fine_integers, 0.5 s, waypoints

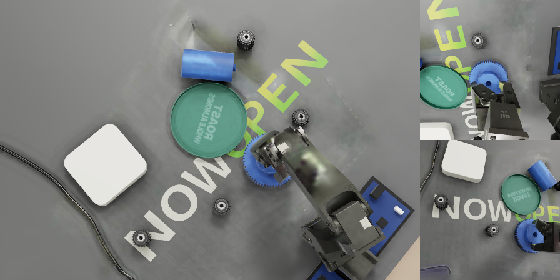R 88 -27 27, -1 0 -100, -99 15 1, 32. Camera 67 103 714, 12 -14 -98, -76 -65 0
8839,-2691,2661,20463,-23729,-138,3181

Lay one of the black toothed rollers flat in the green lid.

8445,-4132,3849,16417,-26710,-93,4187
